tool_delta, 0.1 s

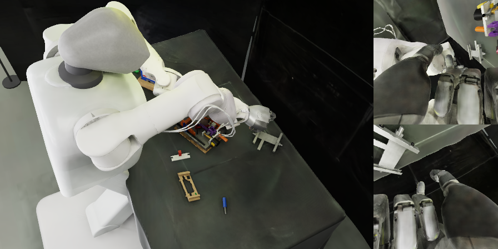R 323 1110 883, 32 84 45, -85 4 53, 23, tips -48 -79 197, -45 -109 196, -27 -77 97, -8 -80 92, 11 -86 81. L 108 1046 845, 46 49 -74, 70 32 64, 15, tips -45 81 193, -46 104 192, -27 78 98, -5 79 94, 13 85 84. Camera 1223, 1 80 61, 100 -1 0

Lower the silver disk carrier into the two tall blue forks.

R506501508500500500503t500499500i500501500r500500500 L500500500500500500502t500501500i500500500
